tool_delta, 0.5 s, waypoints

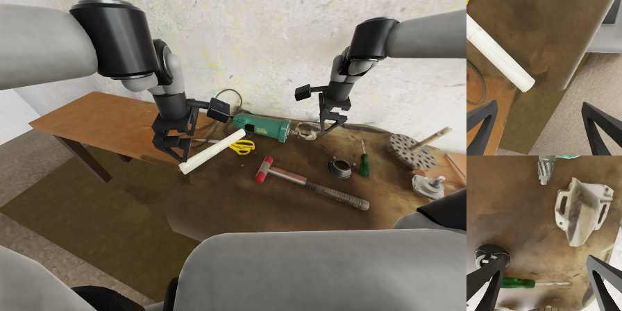R 281 309 441, 3 100 5, 30 -5 95, 88. L -121 258 292, 0 100 3, 0 3 -100, 89. Base. Camera 411, -2 72 70, 100 3 0

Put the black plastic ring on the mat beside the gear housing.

R438401498506502501501 L500500500 B500500500
